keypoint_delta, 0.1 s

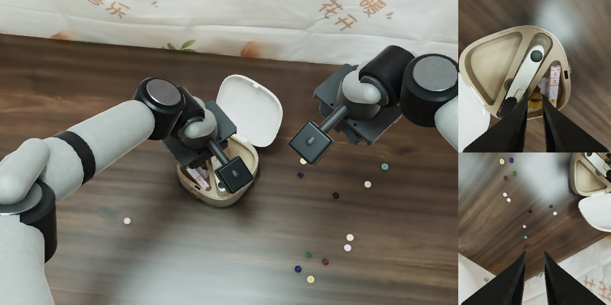R 167 913 455, 0 100 0, -69 0 73, 22. L -46 1064 486, 0 100 1, -79 1 -61, 18. Camera 1118, 0 91 42, 100 0 0

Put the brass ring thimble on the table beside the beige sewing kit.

R500500500 L500495501504500501494501494
